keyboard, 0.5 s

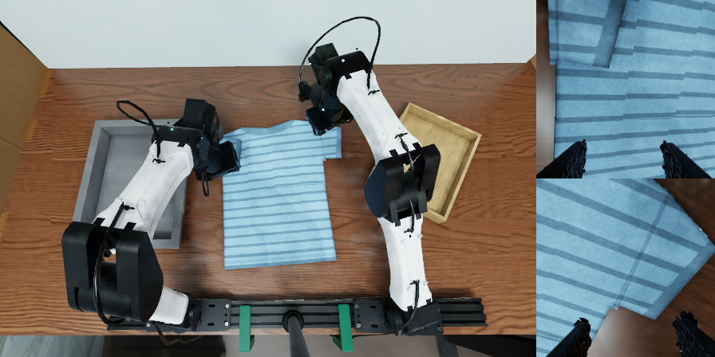R 132 704 405, -1 100 5, 86 -2 50, 43. L -116 691 286, 28 94 18, 92 -32 21, 40. Camera 799, -3 94 35, 100 3 0

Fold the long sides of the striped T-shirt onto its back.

R> d3 r8 s22 k3 e8 L> f21 w37 k2 e8 j4
